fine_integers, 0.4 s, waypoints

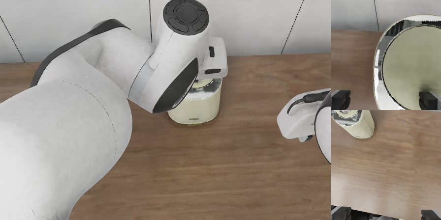R 331 -249 308, 1 0 -100, 3 -100 0, 78. L 569 -47 153, 26 -2 -97, -9 -100 -1, 77. Camera 112 54 838, 49 -8 -87, -17 -99 0
33147,-24895,30834,31411,469,217,7800,56932,-4669,15312,31059,-1392,4122,7733

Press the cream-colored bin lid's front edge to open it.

33145,-24895,30830,31411,469,216,7800,57252,-4762,14548,30978,-1245,4237,7800
